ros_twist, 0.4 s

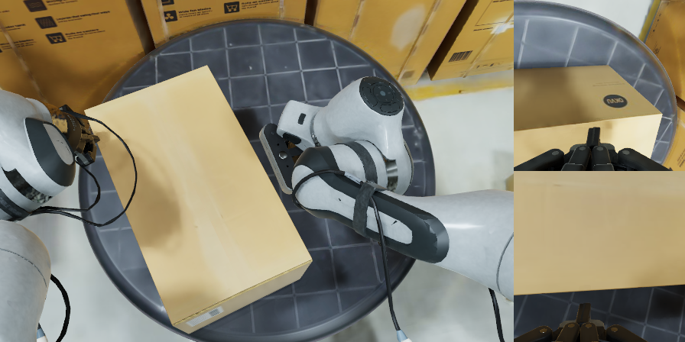R 445 -14 245, 8 35 -93, 95 27 18, 0. L 561 362 262, 32 -17 -93, 90 35 25, 0. Camera 86 82 1164, 37 -5 -93, -12 -99 0

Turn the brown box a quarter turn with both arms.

right_twist: {linear: {x: -0.003, y: 0.007, z: -0.124}, angular: {x: 0.01, y: 0.00, z: 0.01}}
right_gripper: {position: 0.000}
left_twist: {linear: {x: 0.021, y: 0.036, z: -0.087}, angular: {x: 0.00, y: -0.02, z: 0.01}}
left_gripper: {position: 0.000}
